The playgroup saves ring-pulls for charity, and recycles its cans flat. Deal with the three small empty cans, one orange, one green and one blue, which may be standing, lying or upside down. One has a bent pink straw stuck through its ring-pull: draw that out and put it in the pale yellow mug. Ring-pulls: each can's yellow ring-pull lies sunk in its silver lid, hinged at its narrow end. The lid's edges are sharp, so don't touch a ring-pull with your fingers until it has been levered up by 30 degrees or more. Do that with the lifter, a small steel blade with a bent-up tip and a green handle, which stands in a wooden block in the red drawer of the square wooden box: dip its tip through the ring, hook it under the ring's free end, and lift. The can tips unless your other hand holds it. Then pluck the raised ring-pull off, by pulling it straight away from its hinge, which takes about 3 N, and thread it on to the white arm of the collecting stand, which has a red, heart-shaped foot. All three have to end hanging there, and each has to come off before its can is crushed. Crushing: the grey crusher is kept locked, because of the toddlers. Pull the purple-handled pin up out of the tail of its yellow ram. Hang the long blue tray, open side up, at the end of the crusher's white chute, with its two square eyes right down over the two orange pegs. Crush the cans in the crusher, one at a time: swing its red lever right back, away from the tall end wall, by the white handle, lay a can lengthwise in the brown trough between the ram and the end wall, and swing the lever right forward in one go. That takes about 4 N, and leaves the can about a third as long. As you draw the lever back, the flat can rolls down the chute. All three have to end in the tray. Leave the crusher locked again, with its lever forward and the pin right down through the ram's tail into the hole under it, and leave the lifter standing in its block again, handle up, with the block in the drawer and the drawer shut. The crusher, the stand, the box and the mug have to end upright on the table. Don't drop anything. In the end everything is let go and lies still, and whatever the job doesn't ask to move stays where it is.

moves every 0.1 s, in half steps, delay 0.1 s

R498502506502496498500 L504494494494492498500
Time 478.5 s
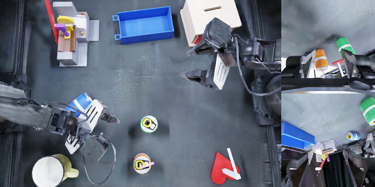C579 R529643301427567513466481408063 L480666255557581486555475579063

R496502510504492498500 L509490488490484498500
R491502528504490496500 L520476469486478495492
R486500541502488498500 L530460453484476491492
R479500553500492498492 L541446442485478489485
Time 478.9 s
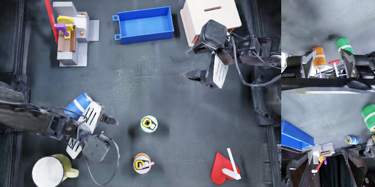C579 R529646303429570509476487404063 L481664251559580488542483589057

R475498559498494500492 L545442440487480489489
R473498555500494502495 L543446446488482491494
R471498565500494502493 L543446450489482489491
R468502573500492502493 L540446452487480489491
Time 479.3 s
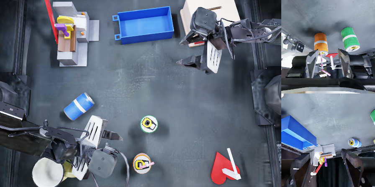C579 R526649313430571505482489402053 L487657241563577489528490595043

R468502580502490502500 L540444452487478489495
R468504582502490502493 L534452462488480491500
R468504582502492500493 L527462471490482492500
R468506580504492500500 L521468479490484492500
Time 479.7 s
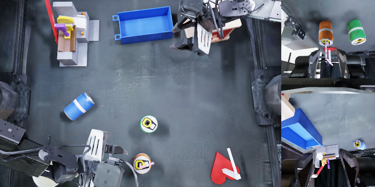C579 R521652326431573500489490401043 L491651234567574492514498599038

R475498561504494502500 L519474487492490492500
R475502561502492502494 L514478493496496494500
R473504569504490502494 L510482497
R472508579504490502500 L510484499
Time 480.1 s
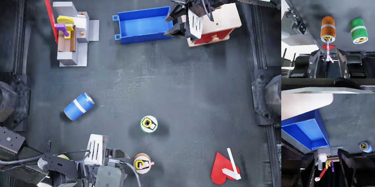C579 R517656337433574497495492400037 L492650233568573493509501600038

R479500561504494502500 L510484497
R477504559504492502500 L508484496
R475510565506488500500 L506486498
R477512567506488500500 L504490498
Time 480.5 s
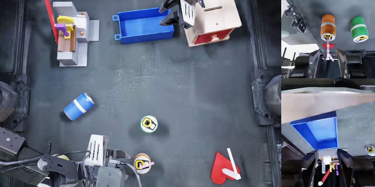C579 R514660345434575495500493400037 L493649232569572493509501600038

R481506559506490502500 L502494498
R486504547508490502500 L500496500
R488504537508490502500
R489500529506492502500
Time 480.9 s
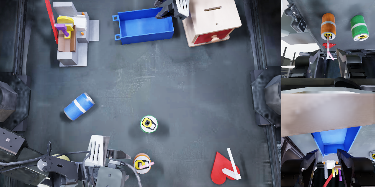C579 R511666354436576492507496400037 L493648232569572493509501600038

R491494526504494502500
R493490524504494502500
R493488524506496504500
R493488524506496504500
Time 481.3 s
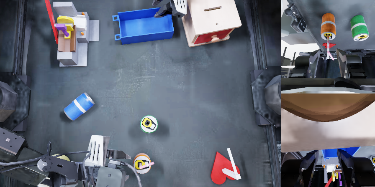C579 R510669356437577490512497401037 L494648232569572493509501600038

R493490522504496504500
R493488522504496504500
R495482520
R495478516
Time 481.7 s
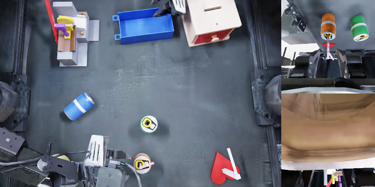C579 R510671358438578488515497401037 L494648232569572493509501600038

R495476512
R496476510
R496474510
R496478508
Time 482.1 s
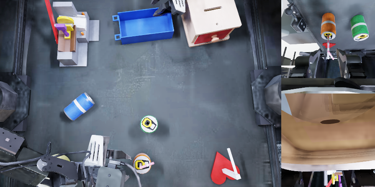C579 R510671359438577489515498401037 L494648232570571493509501600038

R498480506
R498484504
R498486502
R498490502
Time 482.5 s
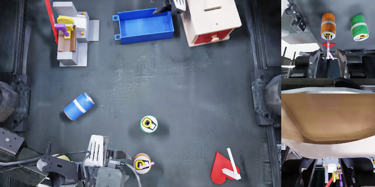C579 R509669360437577489515499401037 L494648232570571493509501600038

hold
hold
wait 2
R488508499 L512510501
R480520501500502500500 L522520499
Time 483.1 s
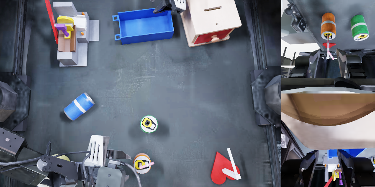C579 R509668360436576490515499401037 L494648232570571493510501600038

R472530499 L528530499
R472542491 L532534502
R475542487 L530530504
R481534489 L524524505
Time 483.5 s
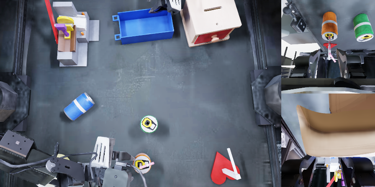C579 R506670361435576491514500401037 L497651231570571492511501599038

R484530491 L520520505
R486530491 L520520507
R485532489 L520520505
R485530489 L518520505
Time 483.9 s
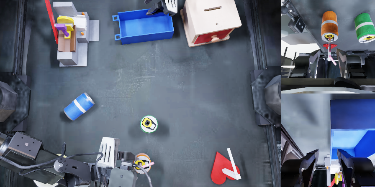C579 R503673360435576491513500401037 L499653231570571492511501599038

R487530489 L518520505
R489528489 L516516505
R492524492 L512514507
R494520492 L510512506
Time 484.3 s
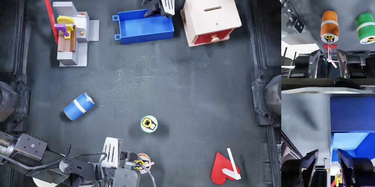C579 R502675360435576491513500401037 L501655230570571492511501599038

R496518492 L508510506
R497518490 L508508506
R497520490 L508506506
R497520490 L508508508
R496514492 L506506504
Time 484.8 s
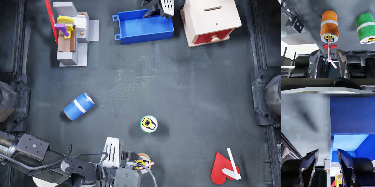C579 R501677359436576491514499401037 L502656231570571492510501599038

R498508496 L504502502
hold
hold
hold
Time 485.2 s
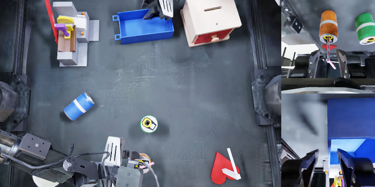C579 R501677359436576490514499401037 L502656231570571493510501600038

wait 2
R502500500500500500463 L500502500500500500462
R502500500500500500463 L500502502502500500462
R500500502500500500477 L500500500500500500477
hold
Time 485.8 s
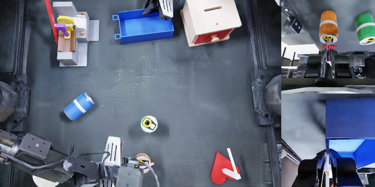C579 R501677359436576490514499401003 L502656231570571493510501600003

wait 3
R500480502 L500492500
R500460502 L500482500
R478444501500504498497 L500470500
R456424502504506496497 L500456500
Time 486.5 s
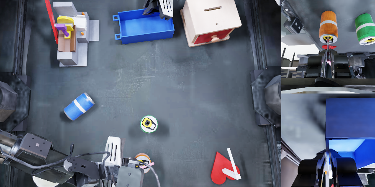C579 R501676359438578490513497401003 L502656231568573493509501600003

R458432500506504500497 L500458500
R444442493506502500497 L500460500
R434450499504504500497 L500460500
R420454500504506498497 L502456498
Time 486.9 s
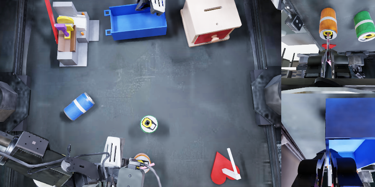C579 R492667359439579493509499400003 L502652231568573493509501600003

R440472495 L500462498
R438478493502504496497 L500460500
R430476498502508496497 L500452498
R434476501504508496497 L500452498
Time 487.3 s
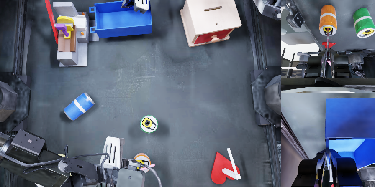C579 R481665359442581496505498400003 L502647231568573493509500600003

R452494496504504498497 L492444498
R468510496504504498497 L484438495498500498498
R484506503 L459442484496502502498
R490496503 L435456473494504506498
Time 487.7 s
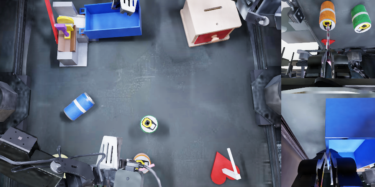C579 R475667358444583498503499400003 L501642232568573494507501600003

R492486504 L427468468496506506498
R492484502 L419484470498510506498
R494486502 L413488474498512506498
R492484502 L409490473496512506498
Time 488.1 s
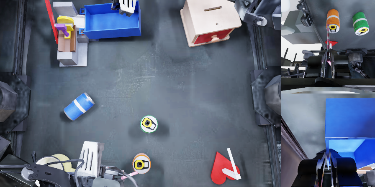C579 R475667358444583498503500400003 L490637228565575490510504599003

R494486502 L431494481498510504498
R494488500 L431498483498510504498
R498492500 L423500486498510504498
R498494500 L411498485498512506498
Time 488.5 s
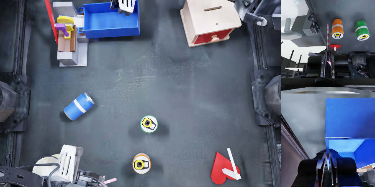C579 R474666358444583499502500400003 L476635225562577485515507599003

R500494500 L431500487500510504498
R500494500 L430506492500510504498
R500494500 L422512494500512506498
R500496500 L412510496498514506498
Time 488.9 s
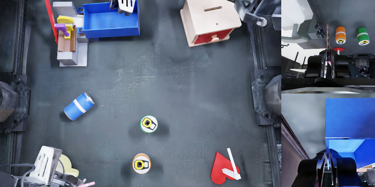C579 R474666358444583499502500400003 L464635224559578481520508598003

R500494500 L432508495498512506498
R500496500 L432514501500510508498
L424522506500510508498
L412526508501512510498
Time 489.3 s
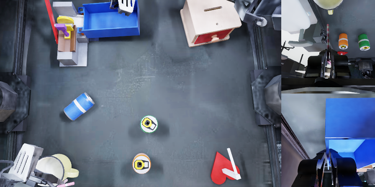C579 R474666358444583499502500400003 L452636224555580476525511596003

R500496500 L434520503502510508498
L443524509501506510498
R500496500 L441528513503504512498
R500496500 L455528512503502510498
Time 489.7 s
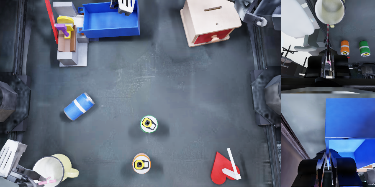C579 R474666358443582499502500400003 L443637225551582474528513595003

L472528505502502506498
L488550501
L492570500
L494582500
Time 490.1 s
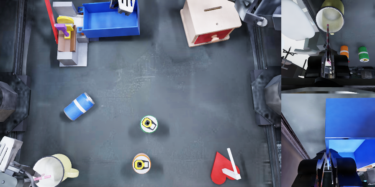C579 R474666358443582499502500400003 L439643226549583473527514595003

L494580500506504502498
L494570502506504502498
L494556502506504502498
L494548502504504502498
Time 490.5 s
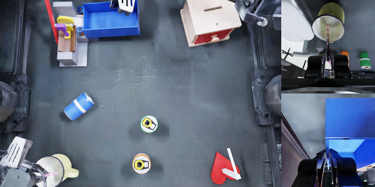C579 R474666358443582499502500400003 L439653226549583474527514595003

L492542504
L492540504
L492538506
L494534506
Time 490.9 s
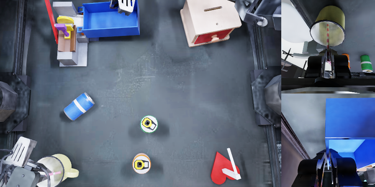C579 R474666358443582499502500400003 L439657225549583473528514595003

L494532506506502502498
L492534506506502502498
L492530506
L492524504
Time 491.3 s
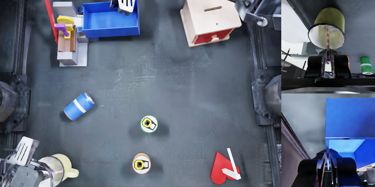C579 R474666358443582499502500400003 L439661226549583474528514595003

L492518504
L492518504
L492516506
L490516505
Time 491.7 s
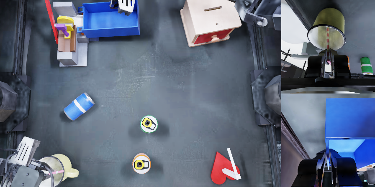C579 R474666358443582499502500400003 L439661226549583474528513595003

L492512504
L496506502
L498504500
hold
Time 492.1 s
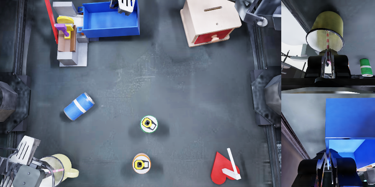C579 R474666358443582499502500400003 L439663226548584475528512595003

hold
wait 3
R502502500 L500500500500500500524
R504502500 L500500500500500500524
R504506500498500498497 L500500500500500500516
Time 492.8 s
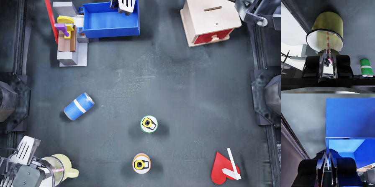C579 R474666358444583499502500400003 L438663226548584475528512595023

R502506502
R500510504
R498518504
R498524504
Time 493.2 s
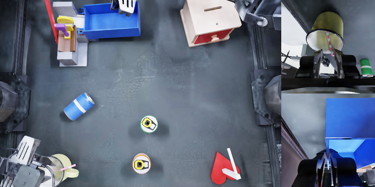C579 R474667358444583499502500400003 L438663226548584475528512595025

R500532504498498496497
R502542502 L494486504
R502546502 L486476507
R500538504 L480462509500496498500
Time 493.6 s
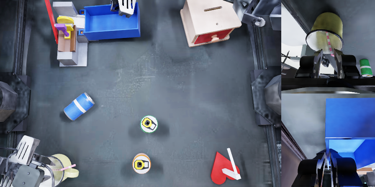C579 R474670357445583498503499400003 L437662227548584476528512595025

R498538504 L477456511500492498500
R500534504 L485464513504482492500
R500532504 L497472514509472488500
R500526504 L505478520511468485500
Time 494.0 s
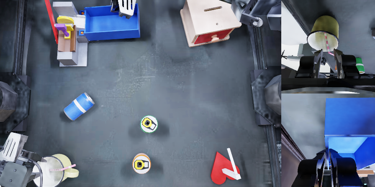C579 R474671358444583498503499400003 L433658230552584484518508598025

R502528502 L511482529513464483500
R502526504 L512486541515462483500
R502526504 L514486549517462483500
R502522502 L513486559515462483500
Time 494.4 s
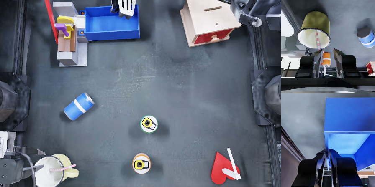C579 R474672358444583498503499400003 L434657236560580501498500600025

R500514502 L513486565515462483500
R502508500 L512490575517462485519
R500504500 L510492583517460485519
R500506498 L509494591517460485515
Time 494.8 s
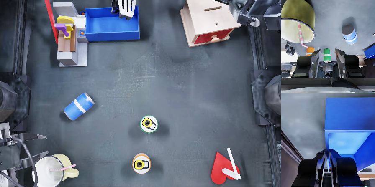C579 R474674358445583498503499400003 L436655247564574522475493597038

L511494595517460485506
L508496571512470491500
L508494571512472491500
L508494579515468489500
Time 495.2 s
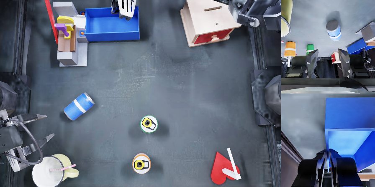C579 R474674358445583497503499400003 L437654261563566541455488588048

L507494568512472491500
L504494572512470491500
L506494582513466489500
L504494570512472491500
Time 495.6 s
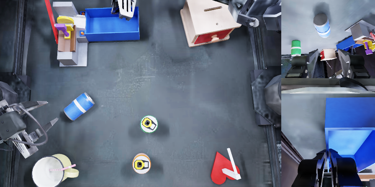C579 R474674358445583497503499400003 L438653273558560555439486578048

L504494574515470489500
L504494580515468487500
L503494568512472491500
L502494572512470491500
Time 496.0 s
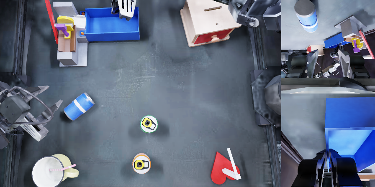C579 R474674358445583497503499400003 L439653283552553567428486568048

L504492578515466489500
L501494566512472491500
L499492564512470491500
L500492570515466489500
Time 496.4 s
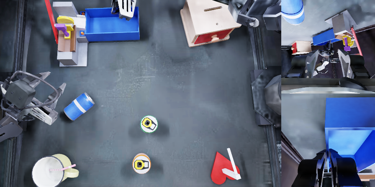C579 R474674358445584498503499400003 L440652293543546577417487554048

L499494558512472493500
L499492552512472491500
L504490548511472489500
L502490546510474491500
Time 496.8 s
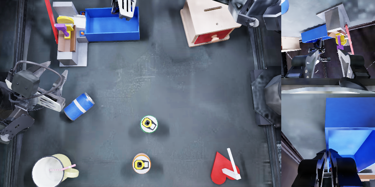C579 R474674358445584498503499400003 L440652302532539586409487539048

L502490542511474489500
L502488536511474489500
L502490534510474491500
L501492526508480492500
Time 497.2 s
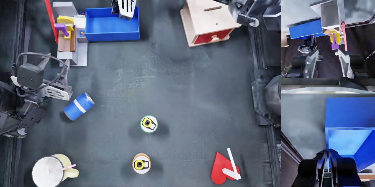C579 R474674358445584498503499400003 L440652309521533592404491525048

L499492522508480492500
L499490522508476490500
L499490524510474491500
L497492522508476490500
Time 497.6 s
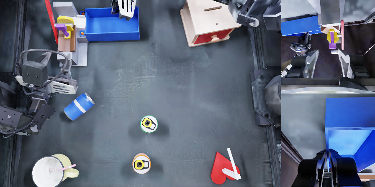C579 R474674358445584498503499400003 L441651312511529595401494514048

L495492518510474491500
L495492516513470489500
L495492512508476490500
L494492508504486494500
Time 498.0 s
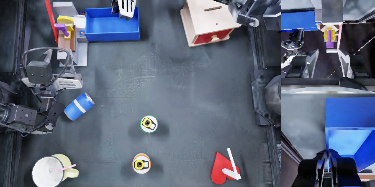C579 R474674358445584498503499400003 L441651314499523597400498500048

L496492504502494496500
L496492506502496498500
L496494506
L496492506502496498500
L498494504
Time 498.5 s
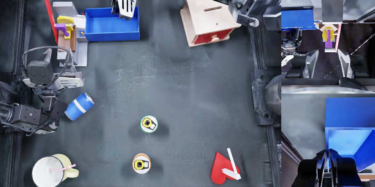C579 R474674358445584498503499400003 L440651315496522597400499497048

L500496502
hold
hold
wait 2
R500498500500500500527 L497502518
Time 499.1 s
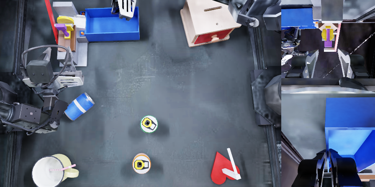C579 R474674358445584498503499400003 L440650315495522597400499495048

R502500502500500498527 L494506536500498500500
R500498500500500500520 L489510556
L489512564
R498496502 L489514564
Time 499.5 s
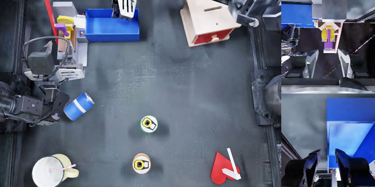C579 R474675358446584497503499400029 L440651323494522597400501494048

R498496502 L491514560
R498496502 L491514554
R498496502 L491516550
L493514530
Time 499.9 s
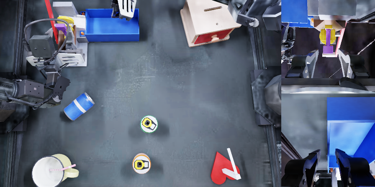C579 R474675358446584497503499400029 L439653333494522597400502494048

L495512512
R508488500 L498510500
R516474501 L496508498
R528456499 L496508498
